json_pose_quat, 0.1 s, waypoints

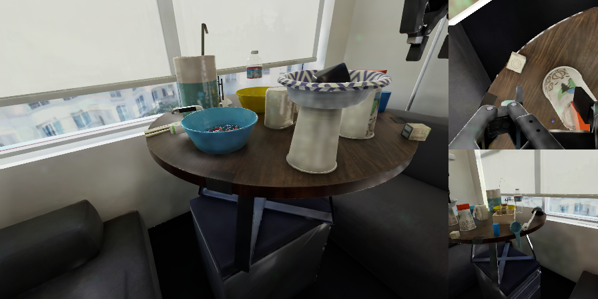R 288 -20 168, -1 1 -100, 51 86 0, 59. Camera 193 490 196, 75 -47 -47, -56 -82 -7
{"arm": {"position": [0.288, -0.020, 0.168], "rotation": [0.007, -0.263, -0.965, -0.001], "gripper": 0.059}}

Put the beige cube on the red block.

{"arm": {"position": [0.267, -0.038, 0.132], "rotation": [0.003, -0.367, -0.930, 0.000], "gripper": 0.058}}
